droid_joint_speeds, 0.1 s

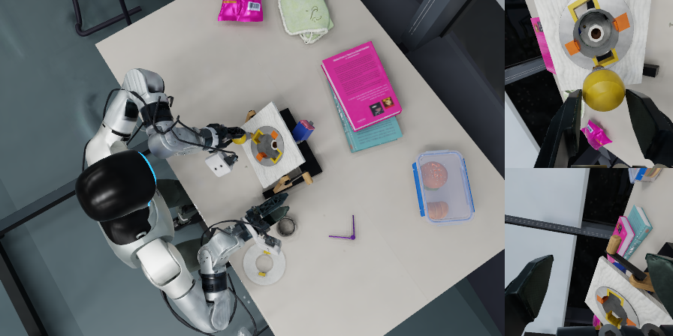R joints -13 -55 34 -53 98 -55 -36, 307 -165 216, 100 3 2, 2 -17 -99, 83. L joints -127 47 -74 -34 -83 91 4, 296 41 214, 69 -8 -72, -69 21 -69, 38. Camera 157 -260 1229, 12 20 -97, 85 -53 0

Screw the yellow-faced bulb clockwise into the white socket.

[0.00, 0.00, 0.00, 0.00, 0.00, 0.00, 0.00, 0.00, -0.39, -0.57, -0.66, 0.45, 0.03, -0.64, -0.10, 0.68]
